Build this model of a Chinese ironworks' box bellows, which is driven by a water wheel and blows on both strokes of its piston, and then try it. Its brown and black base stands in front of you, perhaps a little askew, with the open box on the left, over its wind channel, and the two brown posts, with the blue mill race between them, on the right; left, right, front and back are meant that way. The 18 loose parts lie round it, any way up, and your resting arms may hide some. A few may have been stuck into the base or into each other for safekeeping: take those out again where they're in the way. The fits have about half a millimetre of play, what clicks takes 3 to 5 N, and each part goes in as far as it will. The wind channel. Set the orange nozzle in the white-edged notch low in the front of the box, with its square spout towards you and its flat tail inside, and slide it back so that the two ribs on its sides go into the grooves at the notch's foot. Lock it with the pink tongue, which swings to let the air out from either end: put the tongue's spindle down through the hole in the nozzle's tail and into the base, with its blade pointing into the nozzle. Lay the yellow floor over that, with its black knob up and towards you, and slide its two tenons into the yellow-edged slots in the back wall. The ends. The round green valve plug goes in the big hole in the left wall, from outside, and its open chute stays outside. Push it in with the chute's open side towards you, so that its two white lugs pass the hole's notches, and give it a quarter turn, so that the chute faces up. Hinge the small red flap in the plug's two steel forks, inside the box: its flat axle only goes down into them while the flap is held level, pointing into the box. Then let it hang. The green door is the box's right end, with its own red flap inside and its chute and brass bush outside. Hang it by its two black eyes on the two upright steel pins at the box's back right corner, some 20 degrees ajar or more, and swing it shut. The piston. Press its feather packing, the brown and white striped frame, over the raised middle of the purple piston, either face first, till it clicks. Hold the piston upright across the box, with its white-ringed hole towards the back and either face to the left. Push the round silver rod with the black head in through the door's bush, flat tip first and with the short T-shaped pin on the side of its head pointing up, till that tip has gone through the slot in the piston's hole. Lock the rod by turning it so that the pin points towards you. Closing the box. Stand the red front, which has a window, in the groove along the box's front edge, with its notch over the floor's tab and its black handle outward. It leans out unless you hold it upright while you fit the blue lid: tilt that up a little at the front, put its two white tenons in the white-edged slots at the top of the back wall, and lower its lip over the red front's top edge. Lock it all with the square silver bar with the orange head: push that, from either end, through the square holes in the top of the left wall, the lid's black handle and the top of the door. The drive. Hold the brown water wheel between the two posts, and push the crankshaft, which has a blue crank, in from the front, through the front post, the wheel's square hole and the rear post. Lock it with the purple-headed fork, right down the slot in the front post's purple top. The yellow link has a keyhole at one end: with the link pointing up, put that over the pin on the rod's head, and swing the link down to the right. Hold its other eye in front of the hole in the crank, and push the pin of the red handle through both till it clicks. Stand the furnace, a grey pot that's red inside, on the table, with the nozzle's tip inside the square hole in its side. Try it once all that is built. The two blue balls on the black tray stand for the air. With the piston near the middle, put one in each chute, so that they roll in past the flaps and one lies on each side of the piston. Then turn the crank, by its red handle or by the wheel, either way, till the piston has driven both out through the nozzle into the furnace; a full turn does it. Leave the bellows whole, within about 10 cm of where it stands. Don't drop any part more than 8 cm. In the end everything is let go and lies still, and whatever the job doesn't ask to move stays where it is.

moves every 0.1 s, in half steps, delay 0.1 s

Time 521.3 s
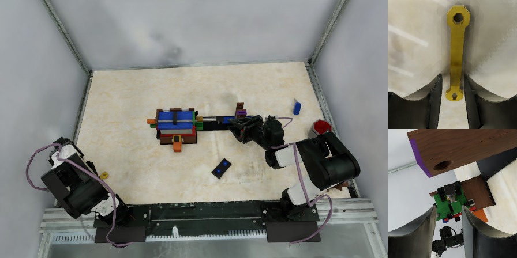C559 R526713383445529578499593464034 L389739333480597490451499587028

hold
hold
hold
hold
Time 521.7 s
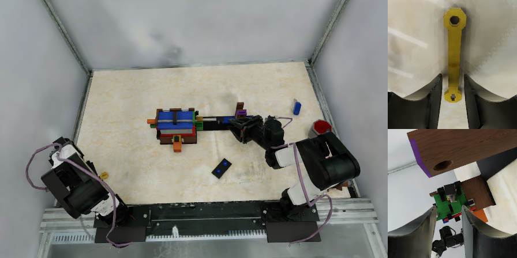C559 R526713383445529578499593464034 L388739333479597490452498588028

hold
L502500499499500498489
L502500499499500498489
L502500499499500498492
hold
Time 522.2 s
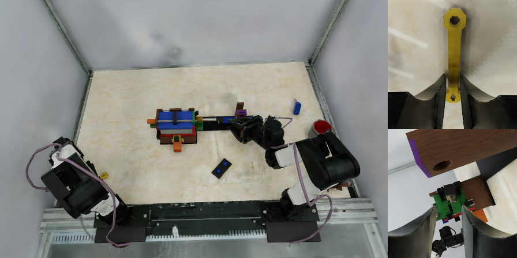C559 R526713383445529578499593464034 L388739333479597490452498588017

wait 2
L500500500500500500493
L500500500500500500493
L500500500500500500495
hold
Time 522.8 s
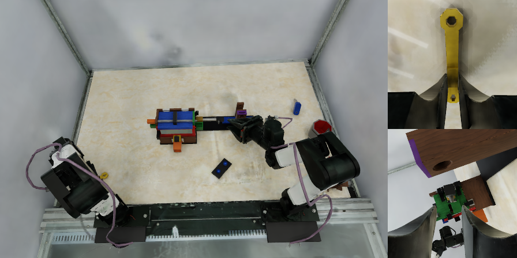C559 R526713383445529578499593464034 L388739333479597490452498588013

hold
hold
L500500500500500500487
L500500500500500500487
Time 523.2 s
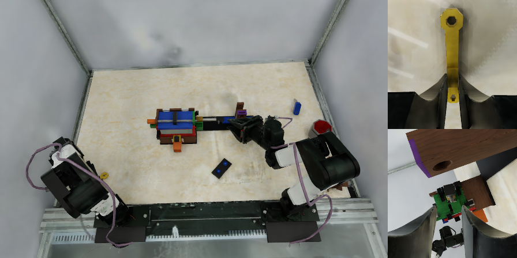C559 R526713383445529578499593464034 L388739333479597490452498588013

L500500500500500500488
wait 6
L500478500
L500458500
L502434508503500501490
L501414520508500503490
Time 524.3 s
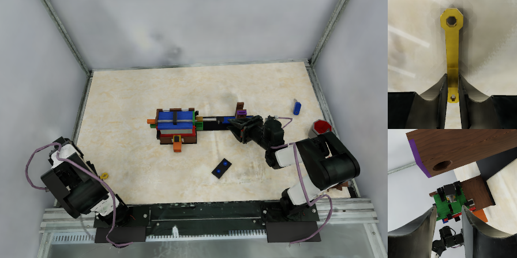C559 R526713383445529578499593464034 L389737333480597489452500588013

L521388534515508504490
L543372542518516505490
L566368557518538514490
L577374567518552523490
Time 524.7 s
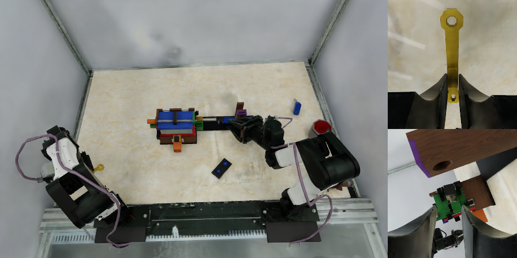C559 R526713383445529578499593464034 L391719340473596499461490591013

L577392576513562531490
L564404580510562539490
L556408593513560545490
L557408603517560549490
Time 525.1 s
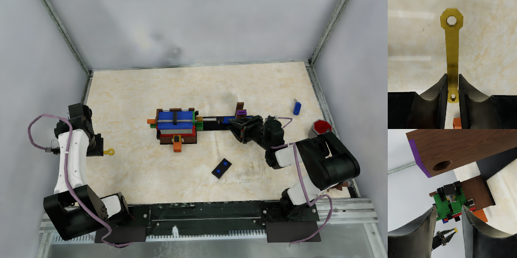C559 R526713383445529578499593464034 L404705353462591518500480598013

L569410609521558548490
L577410612526556548490
L589408610532550542490
L598408610537548540490
